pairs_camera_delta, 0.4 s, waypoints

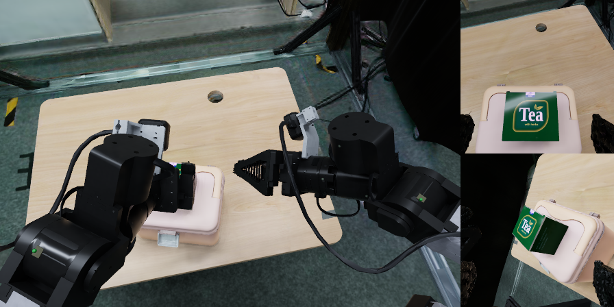R 43 26 549, -82 -7 57, 57 2 82, 93. L -117 21 530, 8 -33 94, 99 10 -5, 93. Camera 810, 0 -48 -88

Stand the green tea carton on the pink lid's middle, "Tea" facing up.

R: position x=+0 y=+0 z=+0 grip=+1 | L: position x=-9 y=+2 z=-11 rotation rx=+0.4 ry=-1.1 rz=-1.4 grip=+1
